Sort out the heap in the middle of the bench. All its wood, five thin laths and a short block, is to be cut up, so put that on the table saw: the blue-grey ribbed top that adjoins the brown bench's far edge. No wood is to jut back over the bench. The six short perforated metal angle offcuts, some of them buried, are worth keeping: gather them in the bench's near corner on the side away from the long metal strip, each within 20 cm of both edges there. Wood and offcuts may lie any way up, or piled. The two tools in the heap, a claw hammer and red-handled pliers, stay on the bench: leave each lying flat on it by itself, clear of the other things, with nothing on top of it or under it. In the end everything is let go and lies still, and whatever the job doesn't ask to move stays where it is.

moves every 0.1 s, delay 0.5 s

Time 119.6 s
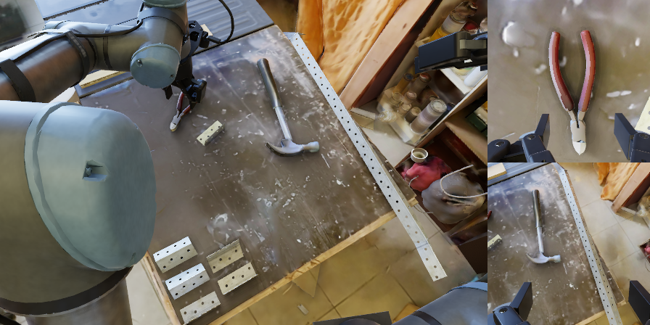C564 R572586332494587548599501511088 L471676380500600499589500454062

L512499491
L505499496
hold
hold
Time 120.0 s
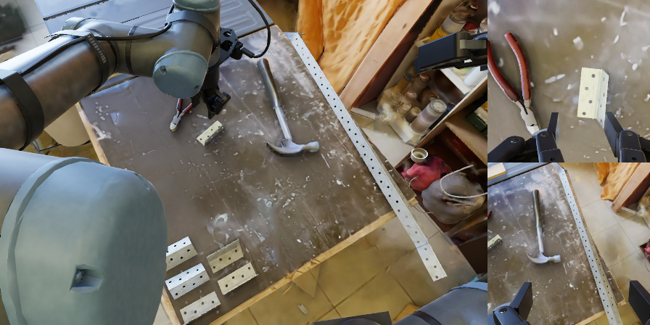C564 R572586332494587548599501511088 L489672365500600499576499435029

hold
L500505500
L499511500
L499526499
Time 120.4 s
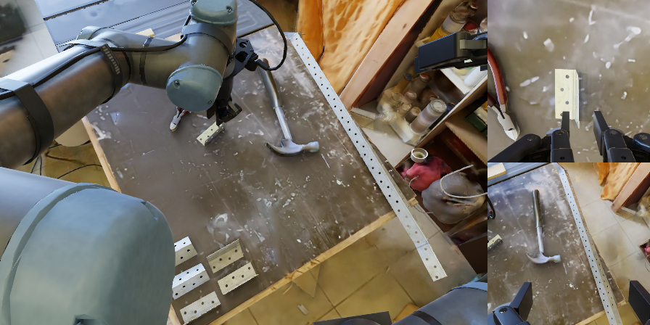C564 R572586332494587548599501511088 L492672363499600499575500434025

L499537499500501499500
L499539499
L499532500
L500522500
L500517500
L500509499
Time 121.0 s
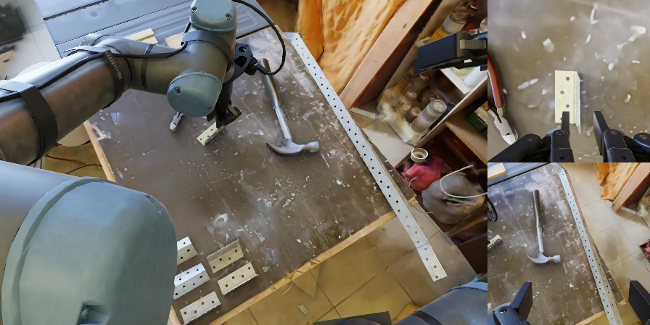C564 R572586332494587548599501511088 L492677363500600500575500434025

L500505499
L500502499499500500476
L500502500500500500476
L500502500500500500476
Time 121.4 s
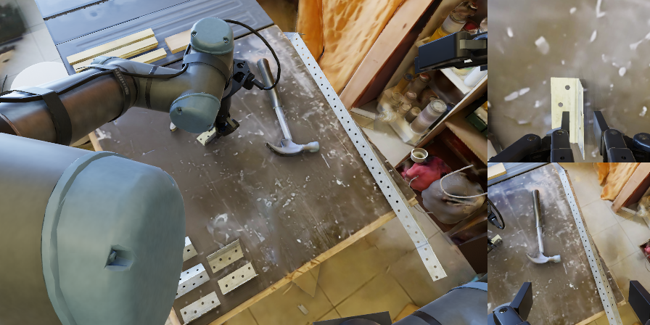C564 R572586332494587548599501511088 L492688363500600500575500433025

L500501501500500500492
hold
hold
L500497499
